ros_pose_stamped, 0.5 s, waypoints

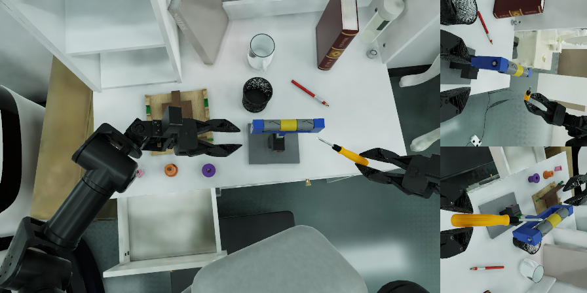R 290 -328 213, 44 57 -69, 85 -51 12, 21. L 381 -22 208, -4 -94 -33, -99 0 10, 35. Camera 201 41 1003, 20 -2 -98, -10 -99 0
right_pose: {position: {x: 0.2897, y: -0.3283, z: 0.2131}, orientation: {x: -0.788, y: -0.476, z: -0.364, w: 0.143}}
right_gripper: {position: 0.0207}
left_pose: {position: {x: 0.3815, y: -0.0223, z: 0.2077}, orientation: {x: 0.597, y: -0.557, z: 0.377, w: 0.437}}
left_gripper: {position: 0.0352}

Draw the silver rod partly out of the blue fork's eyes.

right_pose: {position: {x: 0.3040, y: -0.3459, z: 0.2196}, orientation: {x: -0.764, y: -0.521, z: -0.367, w: 0.102}}
right_gripper: {position: 0.0000}
left_pose: {position: {x: 0.4025, y: -0.0177, z: 0.2306}, orientation: {x: 0.564, y: -0.590, z: 0.386, w: 0.429}}
left_gripper: {position: 0.0354}
